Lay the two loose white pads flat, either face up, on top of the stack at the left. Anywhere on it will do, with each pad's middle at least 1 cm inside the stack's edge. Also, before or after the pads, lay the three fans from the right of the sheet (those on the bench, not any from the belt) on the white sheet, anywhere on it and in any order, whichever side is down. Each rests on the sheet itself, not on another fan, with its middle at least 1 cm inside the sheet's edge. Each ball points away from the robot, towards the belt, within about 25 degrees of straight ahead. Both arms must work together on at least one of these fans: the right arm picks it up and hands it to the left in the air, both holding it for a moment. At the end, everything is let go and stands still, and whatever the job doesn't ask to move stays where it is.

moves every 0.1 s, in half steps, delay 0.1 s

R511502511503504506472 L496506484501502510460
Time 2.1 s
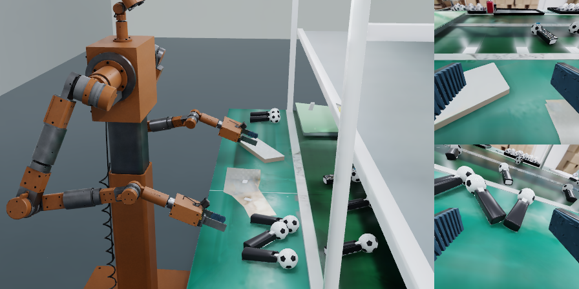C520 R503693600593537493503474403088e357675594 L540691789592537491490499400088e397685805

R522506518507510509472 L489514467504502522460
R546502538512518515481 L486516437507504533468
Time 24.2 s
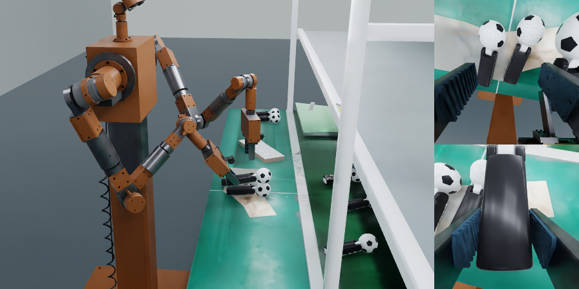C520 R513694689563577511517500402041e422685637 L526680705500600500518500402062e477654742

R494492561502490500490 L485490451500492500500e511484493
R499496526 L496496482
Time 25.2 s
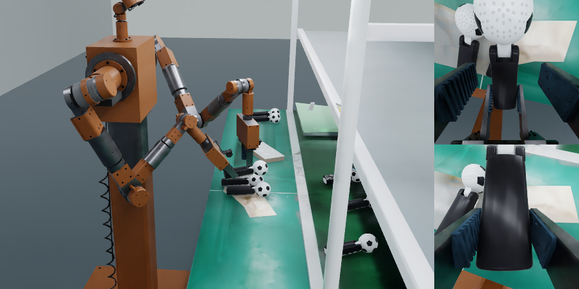C520 R513693696563577514522500402041e423684641 L524685699500600499521499402062e477655742

L498556502e508524539
L501538506
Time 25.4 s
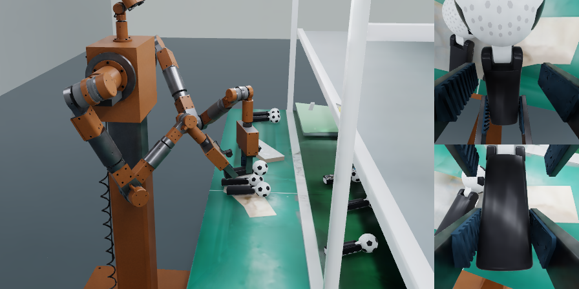C520 R513693697563577514522500402041e423684641 L524692699500600500521500402062e477658745

L500516502
hold
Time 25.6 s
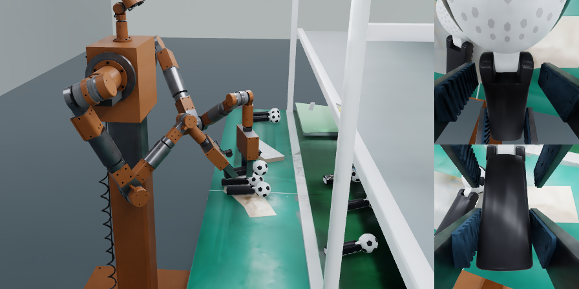C520 R513693697563577514522500402041e423684641 L524693699500600500521500402062e477659747

hold
hold
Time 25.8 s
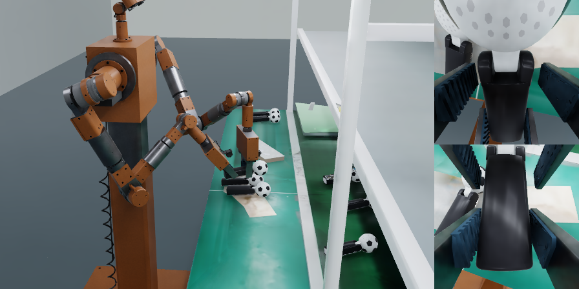C520 R513693697563577514522500402041e423684641 L524693699500600500521500402062e477659747

L500500500500500500460
L500500500500500500460
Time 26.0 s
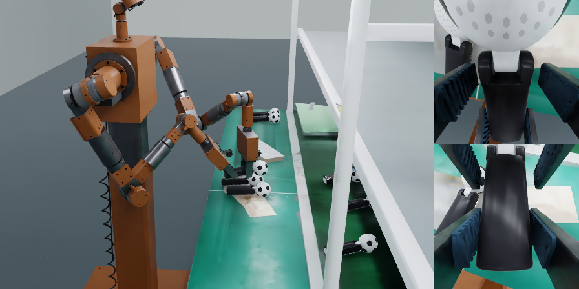C520 R513693697563577514522500402041e423684641 L524693699500600500521500402052e477659747

L500500500500500500460
L500500500500500500460
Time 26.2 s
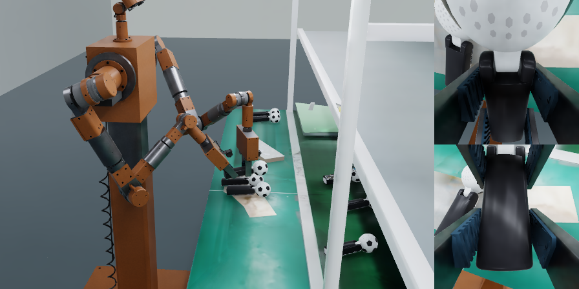C520 R513693696563577514521500402041e423684641 L524693699500600500521500402038e477659747

L500500500498500500462
L500500500500500500463
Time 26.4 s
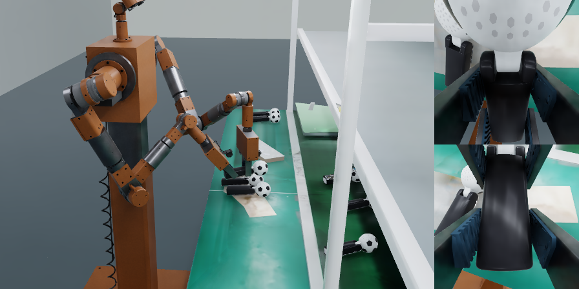C520 R513693696563577514522500402041e423684641 L524693699500600500521500402038e477659747

L500500500500500500463
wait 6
R500500500500500500524
R500500500500500500524
